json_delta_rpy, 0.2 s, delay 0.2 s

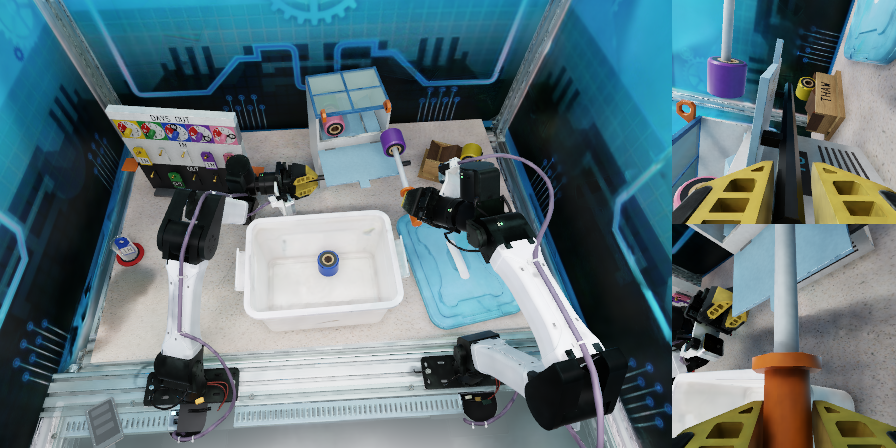R 298 -186 245, 64 52 -57, 6 -76 -64, 21. L 451 23 145, 2 -100 3, -20 -4 -98, 18. Camera -183 2 945, 53 -3 -85, -5 -100 0

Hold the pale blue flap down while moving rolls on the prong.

{"right": {"position": {"x": 5.9, "y": 0.8, "z": -0.8}, "grip": 0.00}, "left": {"grip": 0.18}}
